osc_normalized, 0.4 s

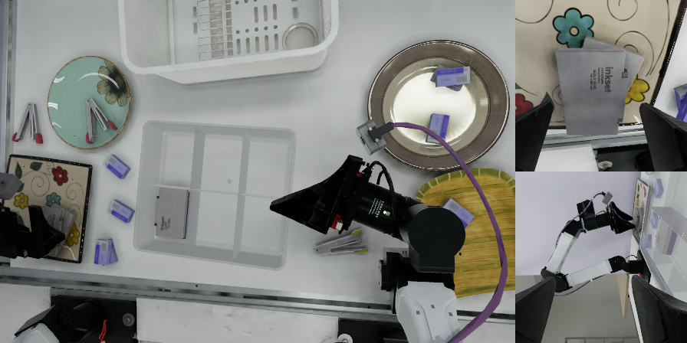R 268 -133 190, 36 93 0, -1 1 -100, 79. L 181 396 53, 26 -7 -96, -10 -99 4, 89. Camera 298 -197 707, 2 20 -98, 1 -98 -20

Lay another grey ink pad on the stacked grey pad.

[0.000, 0.000, 0.000, 0.000, 0.000, 0.000, -0.67, 0.006, 0.006, -0.020, 0.019, -0.009, -0.006, -0.90]
